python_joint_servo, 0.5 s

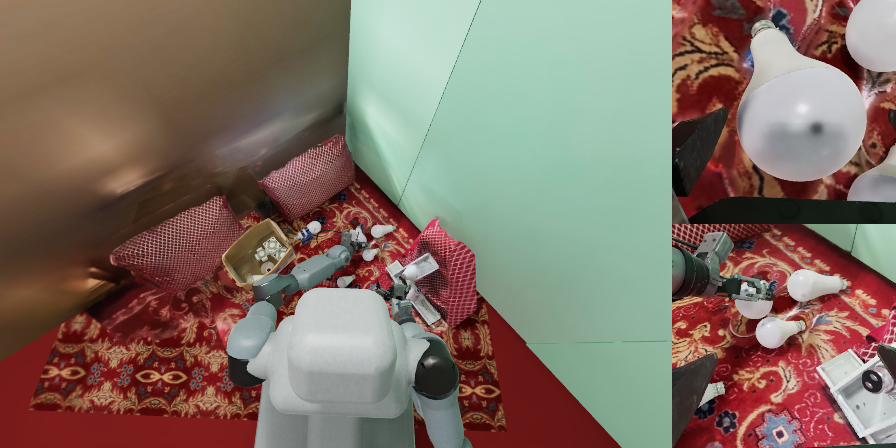R joints -114 73 28 124 11 -14 1, 309 -207 240, 82 13 -56, 16 -99 0, 101. L joints 31 -82 41 -54 -70 13 -22, 551 -92 49, 56 -35 -75, -27 -93 24, 101. Camera 22 9 1464, 40 2 -92, 4 -100 0
right.servo_j([-1.992, 1.279, 0.497, 2.160, 0.194, -0.237, 0.026])
right.gripper.move(0.101)
left.servo_j([0.533, -1.428, 0.713, -0.949, -1.230, 0.235, -0.385])
left.gripper.move(0.101)

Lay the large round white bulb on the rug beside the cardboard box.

left.servo_j([0.527, -1.462, 0.721, -0.878, -1.225, 0.217, -0.354])
left.gripper.move(0.052)
